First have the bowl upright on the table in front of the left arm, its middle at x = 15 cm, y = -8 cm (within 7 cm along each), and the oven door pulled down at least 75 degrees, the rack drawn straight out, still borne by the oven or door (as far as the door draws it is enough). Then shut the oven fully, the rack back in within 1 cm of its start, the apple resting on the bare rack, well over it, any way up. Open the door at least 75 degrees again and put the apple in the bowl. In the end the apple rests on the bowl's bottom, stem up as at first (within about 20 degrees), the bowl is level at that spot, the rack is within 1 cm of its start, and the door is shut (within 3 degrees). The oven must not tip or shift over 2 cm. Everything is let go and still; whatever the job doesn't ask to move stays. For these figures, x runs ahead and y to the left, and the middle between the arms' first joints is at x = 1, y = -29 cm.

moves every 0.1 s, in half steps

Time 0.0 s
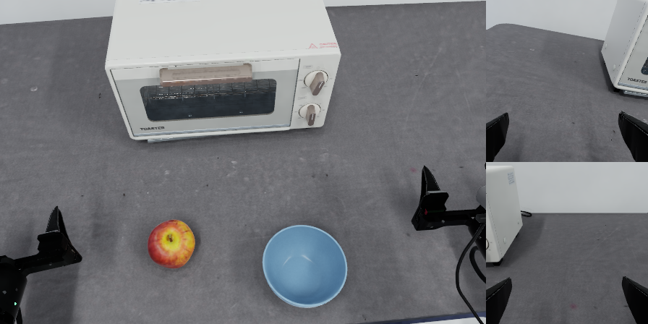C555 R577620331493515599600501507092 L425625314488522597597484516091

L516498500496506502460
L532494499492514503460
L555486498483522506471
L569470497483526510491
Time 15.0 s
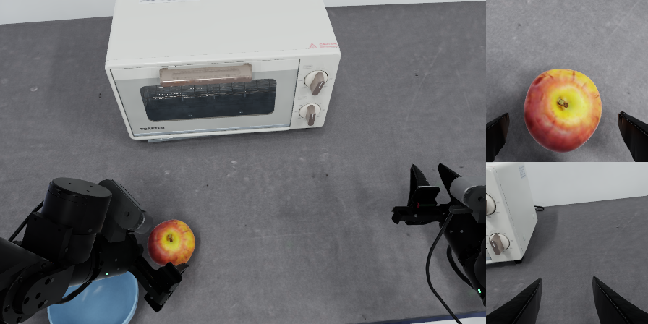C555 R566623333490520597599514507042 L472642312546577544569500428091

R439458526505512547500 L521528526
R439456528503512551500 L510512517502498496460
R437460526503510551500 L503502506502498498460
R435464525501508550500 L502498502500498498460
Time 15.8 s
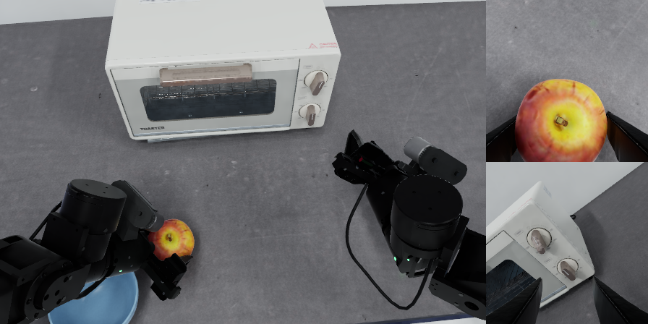C555 R543616341488518598580560498042 L474645314546576545569500428068

R435476523497508546500 L500450502
R433478523497508546500 L497416506502494496490
R433478523497506546500 L491402507502490496490
R433478523495506546500 L477418508502478496490
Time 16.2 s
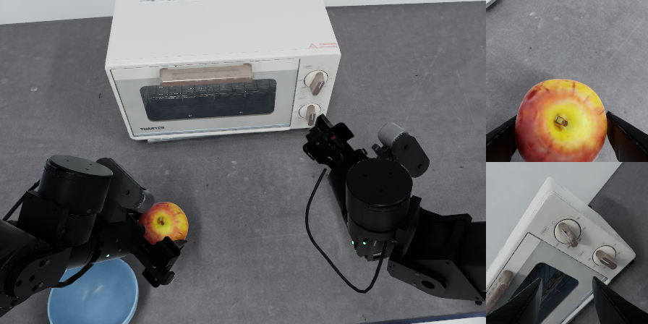C555 R531613345487517598561579494042 L473633314545576547571501430068

R433480523495506544500 L463438510502468498490
R431484523496506542500 L452458513502460498490
R431486523496506542500 L450464517504456496490
R429482523495506544500 L448466517507454495490
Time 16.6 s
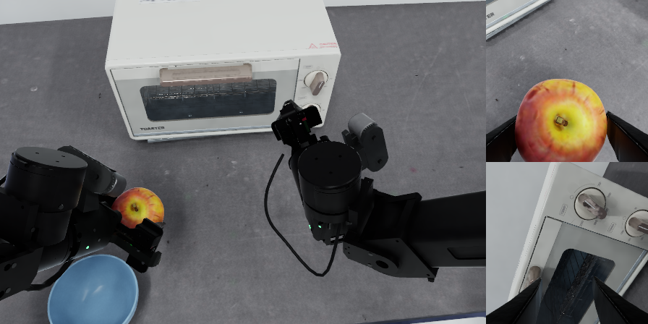C555 R518610349485517598538592490042 L465625316534575557584502447068

R427480523495506544500 L448464519509454493490
R431484521494506540500 L450464519509454493490
R433488521494506538500 L450464519509456495490
R450492517495504528500 L460470516506466497490
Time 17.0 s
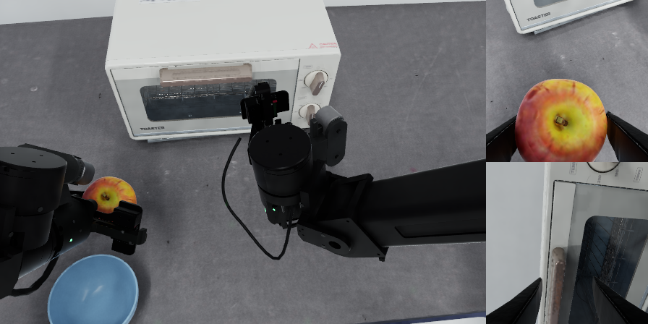C555 R504607353484515598510599487042 L455620318518572567596501473068

R465496512496504520500 L470474513506474497490
R481498506499502510500 L485480510504486496490
R490500503 L493482509504492496490
R496500502 L499484508506496499490
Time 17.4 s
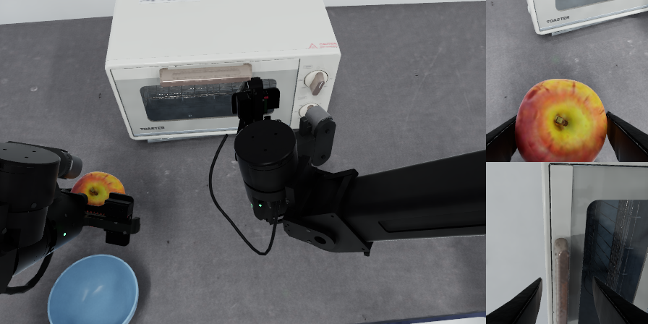C555 R501606354483514598503599486042 L452619319513572569598501481068

R496500502 L499486506504498498490
R496500502 L499486508504496498490
R496500502 L499488506
R496500502 L499486506506498499490
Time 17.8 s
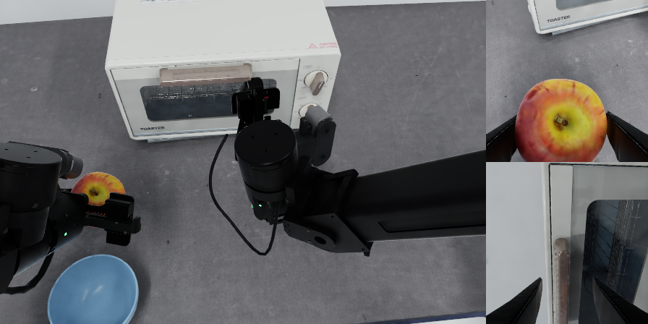C555 R501606354483514598503599486042 L453619319513572569598501481068

R496500502 L499486506506498499490
R496500502 L499486508
L499488508
L499488508
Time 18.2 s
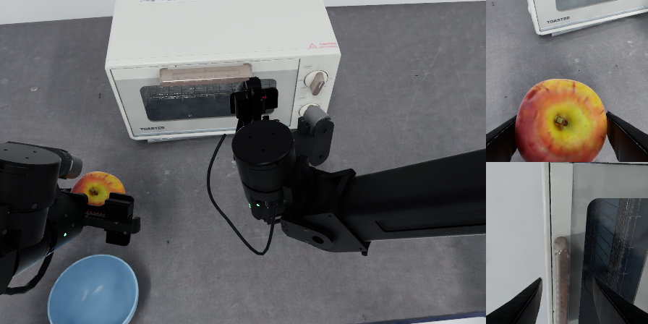C555 R501606354484514598503599486042 L453619319513571569598501481068

L499488508
L499488508
L499490506
L500492504
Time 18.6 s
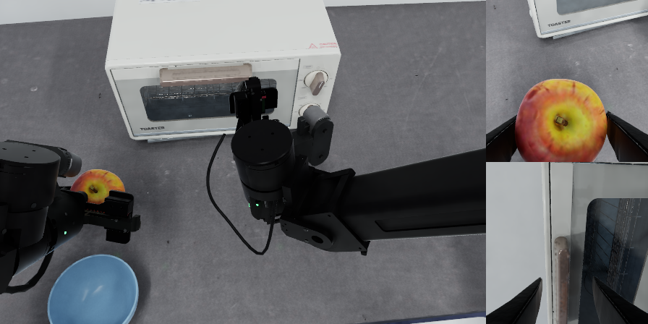C555 R501607354484515598503599486042 L453618319513570570598501481068

L500494502
L500494502
L500494502
L500496502
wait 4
R496502516
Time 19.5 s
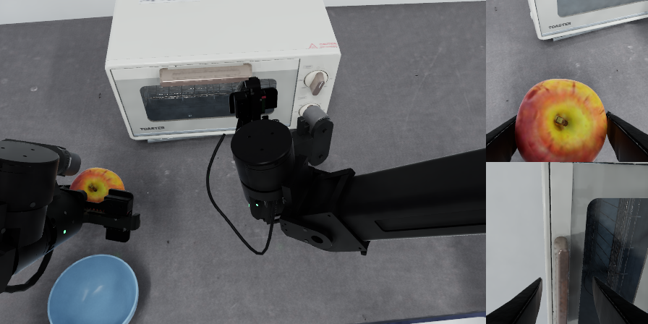C555 R500607354484515598503599486042 L452617319512570570598501482068

R493502531
R489504543
R487502545
R488502541
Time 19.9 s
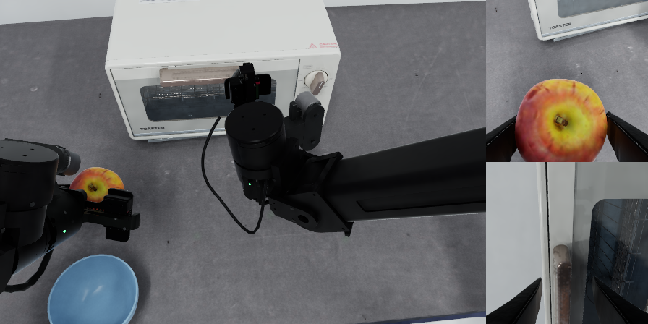C555 R499607361485515598503599485042 L452617319512570570598501482068

R490502535
R494502519500498498460
R497502508500498498460
R498500500500498498472
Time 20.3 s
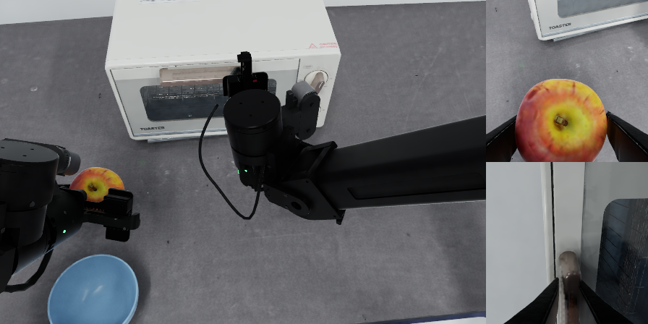C555 R498606366485514598501599487015 L452617319512570570598501482068

R498510500496498496486
R498510500496498496486
R498508500498498496486
R500512482502498498490
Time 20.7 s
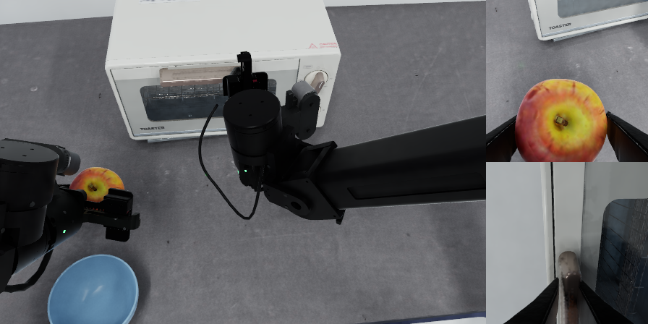C555 R498606365485513598501599487015 L452617319512570570598501482068

R502516464506498499490
R504524444510498497490
R505528434510500497490
R505536430512500499490
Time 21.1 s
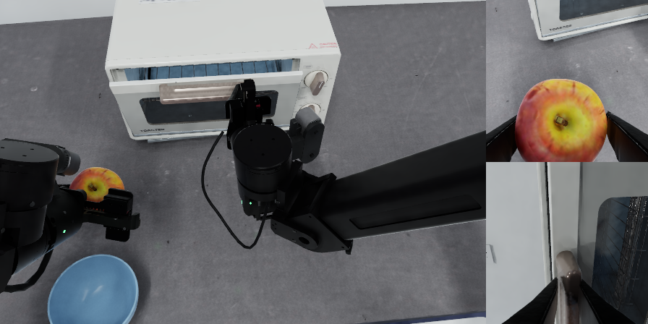C555 R499608358484506599501600494016 L452617319512570570598501482068

R505540432512500499490
R504538444510500499490
R503536456508500499490
R501526474504498496540
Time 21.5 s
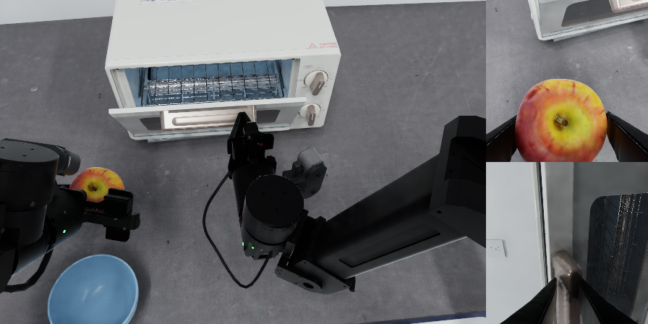C555 R499612348485498599499600502018 L452617319512570570598501482068

R500518484500498496540
R500510496498498496539
R502502500500500498519
R502502500500498498505
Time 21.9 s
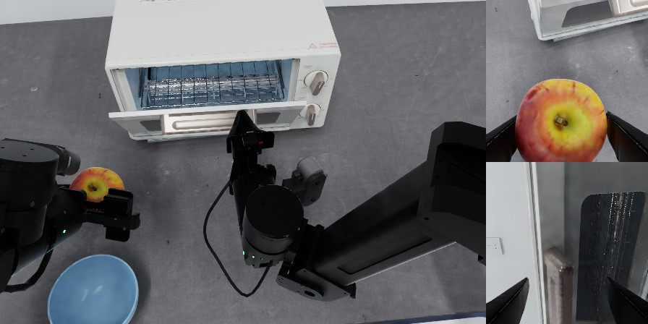C555 R499615346485498599500600502064 L452617319512570570598501482068

hold
hold
hold
R513494507492500499500
R522486516484500496500
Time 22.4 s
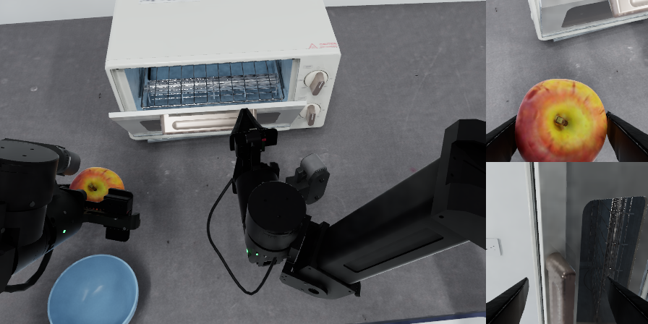C555 R501614347485501599501600500064 L452617319512570571598501482068

R538482526472500495500
R547488529463498492500
R547496527457498491500
R544510523455498491500
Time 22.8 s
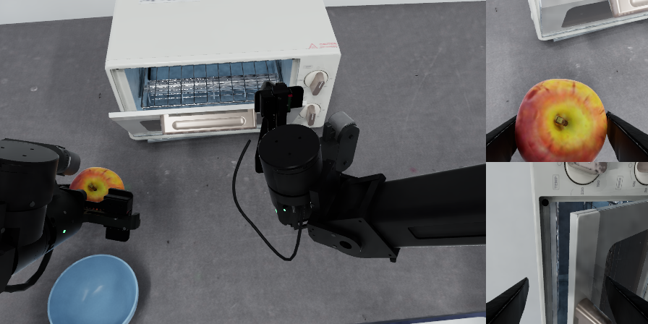C555 R510609353485521597504598479064 L452617319512570571598501482068

R535528516457498491500
R525536513459500492500
R513534507468500495500
R510524503478500496500
